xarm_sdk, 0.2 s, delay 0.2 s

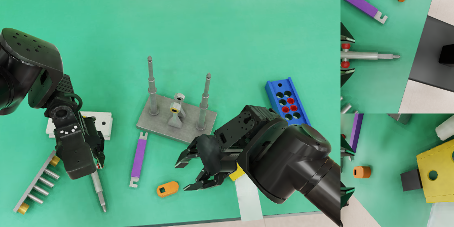R 410 6 56, -19 62 -76, -96 -29 -1, 47. L 444 214 62, -25 -8 -96, -32 95 0, 37. Camera 150 52 831, 47 -2 -88, -5 -100 0
right.set_servo_cartesian([410.0, 5.7, 56.4, -179.5, 40.4, -72.5])
right.set_gripper_position(370)
left.set_servo_cartesian([443.8, 214.2, 61.8, -180.0, -15.3, -161.6])
left.set_gripper_position(294)

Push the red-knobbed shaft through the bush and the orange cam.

right.set_servo_cartesian([404.5, 26.3, 27.7, -179.2, 39.4, -72.6])
right.set_gripper_position(379)
left.set_servo_cartesian([435.3, 210.2, 26.7, -179.8, -14.8, -162.2])
left.set_gripper_position(295)
